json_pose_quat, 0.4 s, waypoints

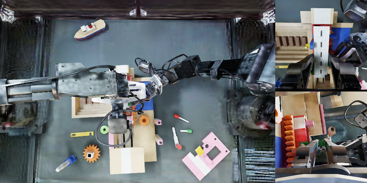R 33 10 125, -56 82 7, 14 1 99, 13. L 58 51 150, -1 -1 -100, 7 -100 1, 31. Camera 0 1 699, 12 0 -99, 1 -100 0
{"right": {"position": [0.033, 0.010, 0.125], "rotation": [0.257, 0.163, -0.661, -0.686], "gripper": 0.013}, "left": {"position": [0.058, 0.051, 0.150], "rotation": [0.007, 0.999, 0.037, -0.006], "gripper": 0.031}}

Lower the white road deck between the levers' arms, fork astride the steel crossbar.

{"right": {"position": [0.033, 0.009, 0.125], "rotation": [0.256, 0.164, -0.661, -0.686], "gripper": 0.000}, "left": {"position": [0.059, 0.051, 0.146], "rotation": [-0.001, 0.999, 0.035, -0.008], "gripper": 0.000}}
